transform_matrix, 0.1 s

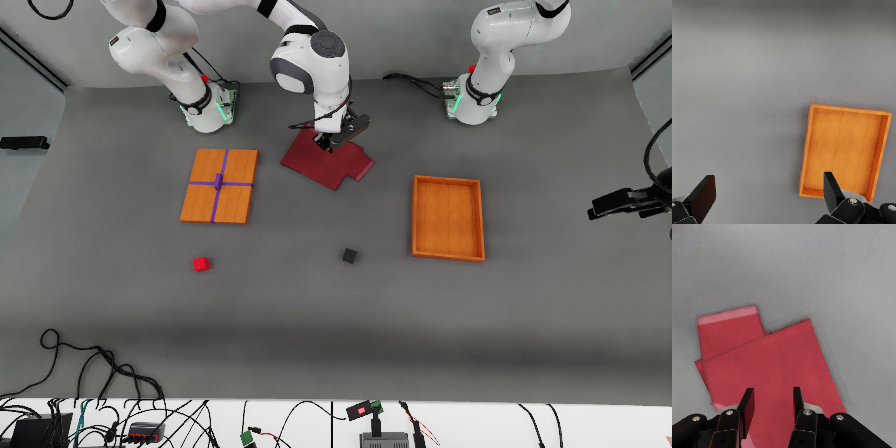R 260 -3 176, -1 0 -100, 62 -78 0, 36. L 599 545 413, -6 2 -100, 1 -100 -2, 89. Camera 800 30 941, -34 -4 -94, 0 100 -4
right matrix: 0.782 0.623 -0.009 0.260 0.623 -0.782 -0.004 -0.003 -0.009 -0.003 -1.000 0.176; gripper: 0.036
left matrix: 0.998 0.014 -0.055 0.599 0.015 -1.000 0.024 0.545 -0.055 -0.024 -0.998 0.413; gripper: 0.089

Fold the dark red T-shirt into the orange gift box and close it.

right matrix: 0.743 0.669 -0.008 0.234 0.669 -0.743 -0.004 0.070 -0.008 -0.003 -1.000 0.147
